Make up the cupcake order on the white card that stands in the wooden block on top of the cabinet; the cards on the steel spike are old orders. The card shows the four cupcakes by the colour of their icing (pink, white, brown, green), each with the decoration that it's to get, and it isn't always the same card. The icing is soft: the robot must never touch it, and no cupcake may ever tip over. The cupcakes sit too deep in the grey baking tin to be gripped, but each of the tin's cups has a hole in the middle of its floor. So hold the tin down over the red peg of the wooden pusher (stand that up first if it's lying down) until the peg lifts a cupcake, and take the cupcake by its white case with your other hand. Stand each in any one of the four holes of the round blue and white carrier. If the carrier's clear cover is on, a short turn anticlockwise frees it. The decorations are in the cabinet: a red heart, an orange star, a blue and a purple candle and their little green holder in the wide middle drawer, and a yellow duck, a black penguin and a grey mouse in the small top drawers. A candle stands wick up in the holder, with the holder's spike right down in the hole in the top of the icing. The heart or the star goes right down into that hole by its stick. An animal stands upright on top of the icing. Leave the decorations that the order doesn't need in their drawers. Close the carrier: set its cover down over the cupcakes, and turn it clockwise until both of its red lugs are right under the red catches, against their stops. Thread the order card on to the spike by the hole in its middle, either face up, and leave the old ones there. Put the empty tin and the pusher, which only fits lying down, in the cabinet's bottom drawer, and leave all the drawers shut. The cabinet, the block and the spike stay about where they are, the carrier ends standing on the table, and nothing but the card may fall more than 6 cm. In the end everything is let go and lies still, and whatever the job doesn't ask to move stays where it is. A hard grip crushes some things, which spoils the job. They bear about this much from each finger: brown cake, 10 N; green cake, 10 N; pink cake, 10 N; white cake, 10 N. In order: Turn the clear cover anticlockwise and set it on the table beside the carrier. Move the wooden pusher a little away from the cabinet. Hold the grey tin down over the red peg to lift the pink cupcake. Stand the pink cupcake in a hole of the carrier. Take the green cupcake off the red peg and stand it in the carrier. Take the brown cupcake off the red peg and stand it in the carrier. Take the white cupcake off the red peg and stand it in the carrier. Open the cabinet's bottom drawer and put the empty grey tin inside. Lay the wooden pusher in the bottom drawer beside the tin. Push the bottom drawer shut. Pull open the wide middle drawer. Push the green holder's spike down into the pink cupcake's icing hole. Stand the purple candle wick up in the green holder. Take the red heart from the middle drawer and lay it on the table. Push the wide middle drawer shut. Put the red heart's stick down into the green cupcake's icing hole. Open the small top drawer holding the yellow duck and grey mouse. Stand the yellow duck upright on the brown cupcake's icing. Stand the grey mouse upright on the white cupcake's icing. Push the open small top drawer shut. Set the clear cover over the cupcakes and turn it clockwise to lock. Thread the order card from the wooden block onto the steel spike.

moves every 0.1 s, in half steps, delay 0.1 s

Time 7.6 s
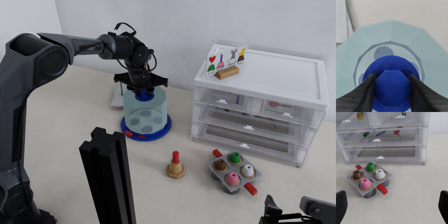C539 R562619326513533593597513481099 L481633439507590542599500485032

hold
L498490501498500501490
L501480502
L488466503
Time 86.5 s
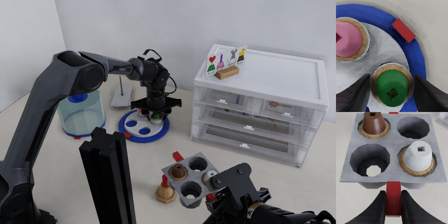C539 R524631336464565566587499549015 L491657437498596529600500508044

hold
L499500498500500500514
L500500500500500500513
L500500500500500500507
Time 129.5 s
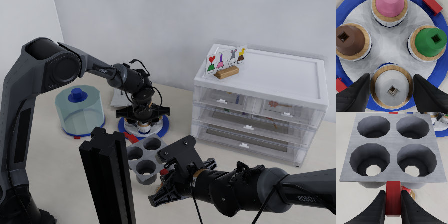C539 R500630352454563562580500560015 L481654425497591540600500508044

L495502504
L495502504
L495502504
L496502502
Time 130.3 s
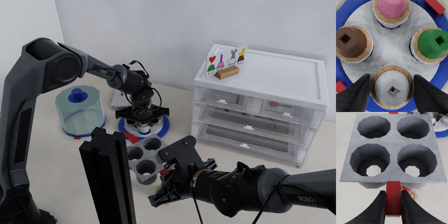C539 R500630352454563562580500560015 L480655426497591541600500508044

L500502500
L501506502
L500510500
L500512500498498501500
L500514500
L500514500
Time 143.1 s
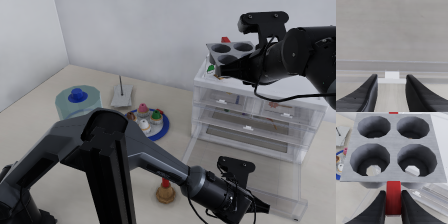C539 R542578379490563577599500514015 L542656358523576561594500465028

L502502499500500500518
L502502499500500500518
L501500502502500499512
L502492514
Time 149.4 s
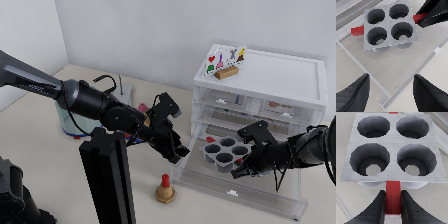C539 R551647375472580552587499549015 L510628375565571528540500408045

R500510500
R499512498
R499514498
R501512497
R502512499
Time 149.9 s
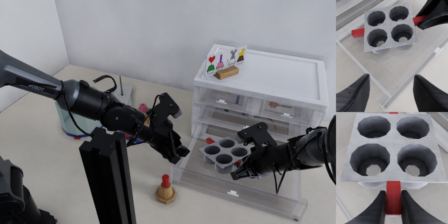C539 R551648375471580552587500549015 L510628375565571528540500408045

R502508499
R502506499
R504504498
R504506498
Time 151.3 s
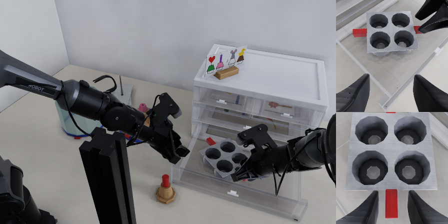C539 R552649375472581552588499548031 L510628375565571528540500408045

R496498502
hold
hold
hold
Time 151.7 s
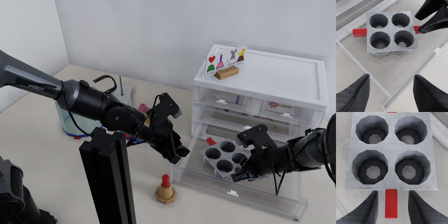C539 R551649375472581552587499549031 L510628375565571528540500408045

hold
hold
hold
hold
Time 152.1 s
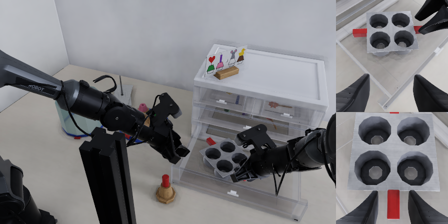C539 R551649374471580552587499550031 L510628375565571528540500408045

R502472495 L473500492509498490500
R502446488499500498500 L446502483515496479500
R487434484501500493500 L428498473518498469500
R473434481505500487500 L432488467516502465500
R448456478511504480506 L451482466510504468500
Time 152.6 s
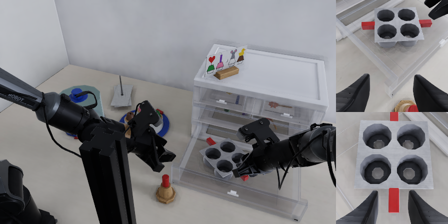C539 R550642373472581552587498550031 L500631373570562534542502409045

R434476475515506474506 L466480471508506471500
R425492475525508477506 L484482483505504481500
R419496477534508482500 L496484491502504488500
R432494482536506492506 L503486497501502493500
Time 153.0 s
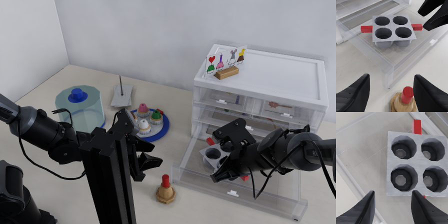C539 R537639368481580557585485550039 L494630368578552535540501408045

R441486488532502504500 L504488498
R426478487535496518500 L504490498
R398482479534486529500 L503492497
R382490471529482540500 L501494497
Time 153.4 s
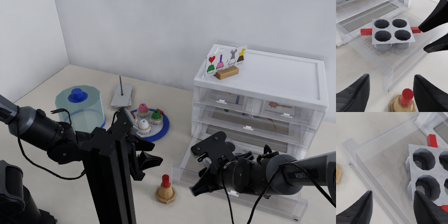C539 R525639365480570569586478547043 L494629368579550535540501408045

R390508469518482544500 L502496499
R401520469509482544500
R425518477504486535500
R442512480502490527500
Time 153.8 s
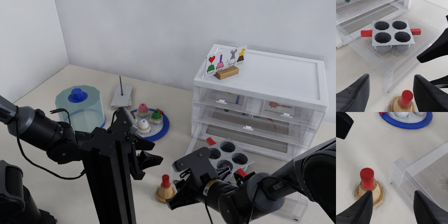C539 R509643360461558571585492552043 L494628368579550535540500408045

R465502488503494518500
R482498492505496511500
R489494494505496507500
R491494493504496505500
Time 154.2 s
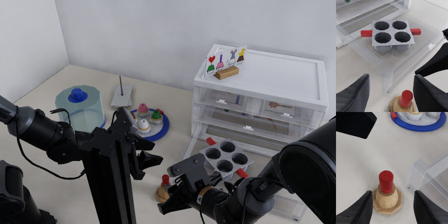C539 R505644359456555571584499554043 L494628368579550535540500408045

R491494495
R493494494
R493494494
R496496495
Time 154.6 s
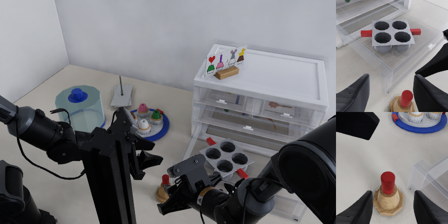C539 R504644359454554571584499554043 L494628368579550535540500408045

R497498499
hold
hold
hold
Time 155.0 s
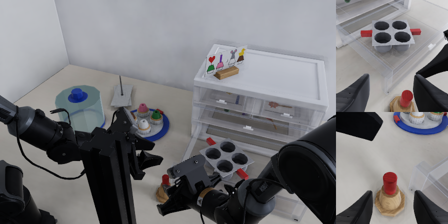C539 R504644358453553571583500555043 L494628368579550535540500408045

hold
R489510511
R482516520
R482516525
R482510529
R485508526
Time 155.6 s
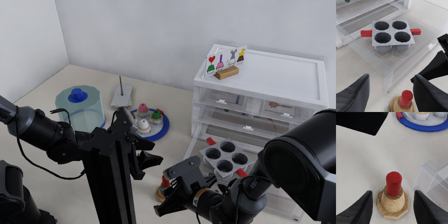C539 R502647360453554570583500556043 L494628368579550535540500408045

R486506523
R487504521
R489504520
R489504522503502501495
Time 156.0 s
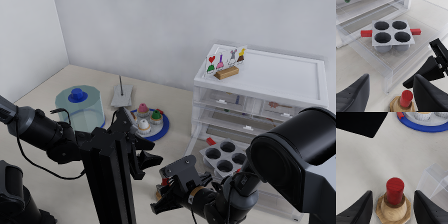C539 R500649362453554570583500556043 L494628368579550535540500408045

R489504522503502501495
R492500518
R495498515
R498496512
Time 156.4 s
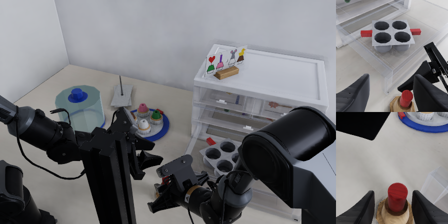C539 R498650364453554570583500556039 L494628368579550535540500408045

R497496510
R499494509
R499494509
R499496507
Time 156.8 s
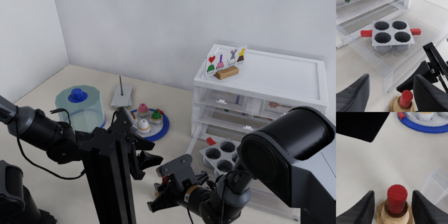C539 R498650364453554570583500556039 L494628368579550535540500408045

R500498504
hold
hold
R500500500500500500494
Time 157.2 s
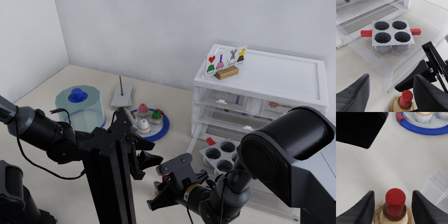C539 R498650365453553571583500555039 L494628368579550535540500408045

R500500500500500500494
R500500500500500500488
R500500500500500500488
R500500500500500500488
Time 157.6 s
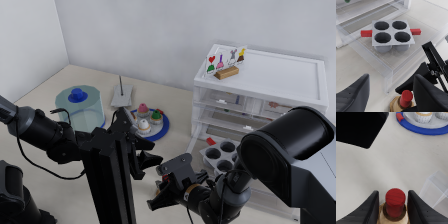C539 R498650365453553571583500555027 L494628368579550535540500408045

R500500500500500500488
R500500500500500500489
R500500500500500500492
R500500500500500500494
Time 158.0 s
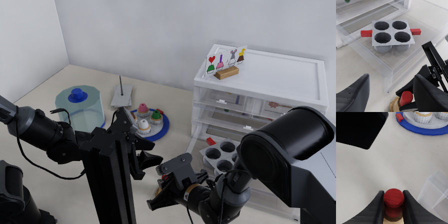C539 R498650365453553571583500555018 L494628368579550535540500408045

R500500500500500500494
R500500500500500500504
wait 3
L463500485
L427502469
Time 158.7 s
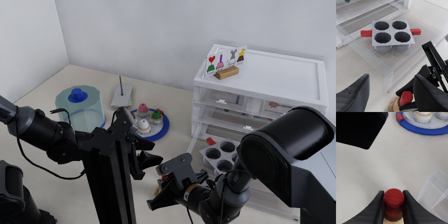C539 R498650365453553571583500555018 L494628368580549535540500408045

R500466496504496494500 L413510462
R500432494506492489500 L418520464497500508500
R504400488514480475500 L448520478497500508500
R506384482522472465500 L469518489497500508500
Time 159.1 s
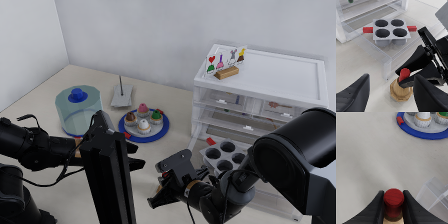C539 R498645365454554570582495558018 L483626363581547535540500408045

R527392487525468451500 L485518495497500508500
R547406494523466441500 L488516496497500508500
R583432507518474432500 L488516496498500505500
R609452518511484426500 L490514497
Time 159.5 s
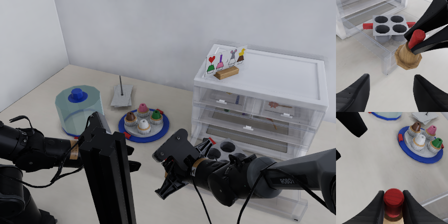C539 R502628363455557569565468569018 L481627363581548534539500408045

R622466519507490428500 L493510499
R623472516503494434500 L495506498
R626470511499496440500 L497504499
R628466506495496441500 L497504499
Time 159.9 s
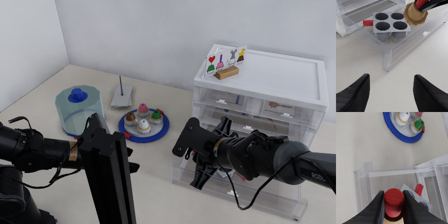C539 R520623366475569568543445572018 L480628362580549534539500408045

R634466499489498442500
R638466495485498441500
R630488496472496442500
R621506500464490444500
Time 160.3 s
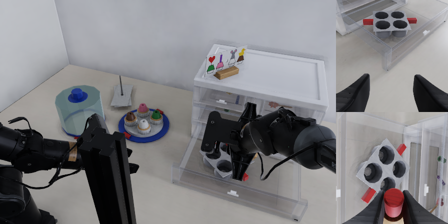C539 R541619367497578562523440577018 L480628362580550534539500408045

R602540512450486447500
R590566519438482450500
R581580523433482452500
R578582522432480455500
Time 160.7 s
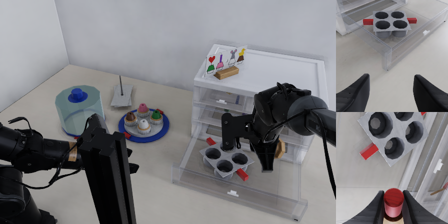C539 R556626371516590540500460592018 L480628362580550534539500408045

R570580517440484460500
R562578514449486465500
R545572505464492476500
R535566501478496483500
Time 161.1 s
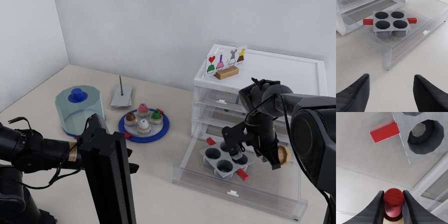C539 R564641376531594514485491598018 L480628362580550534539500408045

R526554494487500490500
R518546497495502493500
R514532497
R512522493
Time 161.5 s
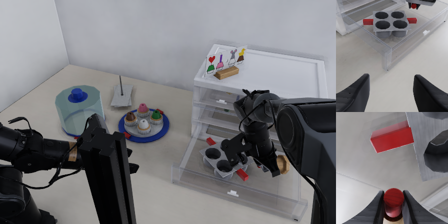C539 R567651376535593507482499598018 L480628362580550534539500408045

R513510490
R513502490497504497500
R513500490497504497500
R513500490497504497500
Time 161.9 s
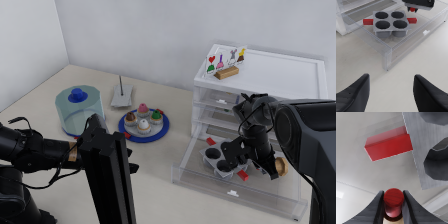C539 R567653377535593508482498598018 L480628362580550534539500408045

R513498490
R511498491
R510498492
R508498492
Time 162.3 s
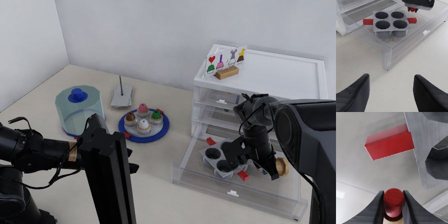C539 R567653377535593508482498598018 L480628362580550534539500408045

R506498493
R504498494
R501498497
R501500497
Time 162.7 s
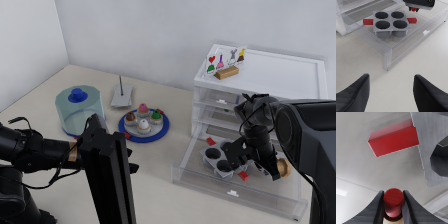C539 R568653376536593506483500599018 L480628362580550534539500408045

hold
R500504500
R498510501
R499512503
R499512503
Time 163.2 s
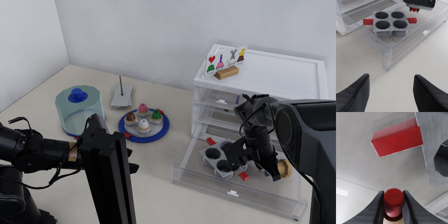C539 R568653375537593506484500599018 L480628362580550534539500408045

R497512503
R498508505
R496506506
R496506506
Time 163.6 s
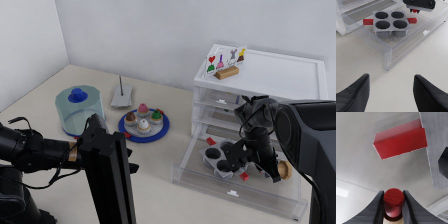C539 R569654375537593505484501599018 L480628362580550534539500408045

R496506506
R498506505
R497504503
R497504503
R499504503
R500500500
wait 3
R500500500500500500519
R500500500500500500519
R501500497500502500512
R502498495
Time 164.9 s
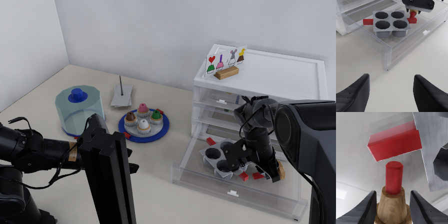C539 R568654376536593507483499599035 L480628362580550534539500408045

R502498495
R502498495
R503498497
R501498497
R501498497
hold
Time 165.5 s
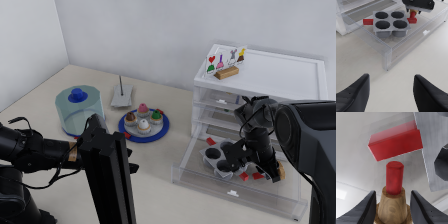C539 R568654376536593507484499599036 L480628362580550534539500408045

hold
hold
hold
R496468500
R490438497501502502500
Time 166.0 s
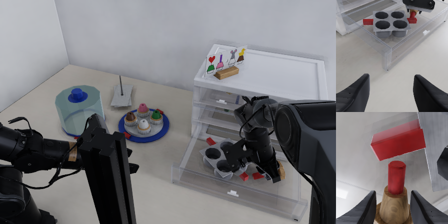C539 R569654375537593506484500599036 L480628362580550534539500408045

R482422492508510510500
R473420487515514515500
R466440475527526528496
R464460465532538536500
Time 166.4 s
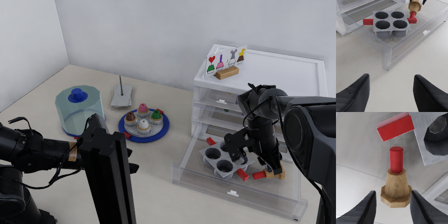C539 R567643374533594508491495599035 L480628362580550534539500408045

R462476460538548545494
R461482464544552549500
R460480467547554550494
R460478467548556549500
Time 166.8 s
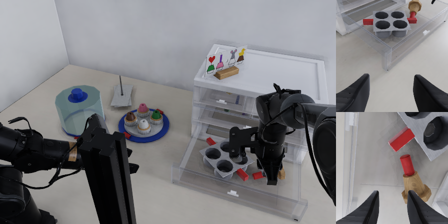C539 R562639365515597518520479596029 L480628362580550534539500408045

R459476469548556549494
R458476472548556549500
R447478483547554552494
R439480493546554555500
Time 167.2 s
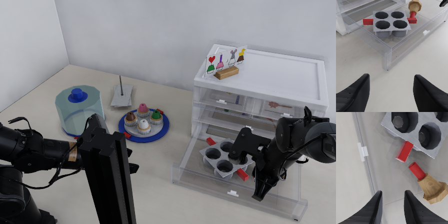C539 R555637357499592539555468578021 L480628362580550534539500408045

R430482507543554556493
R425486513539556558495
R436488513534560555494
R451490507531562554500
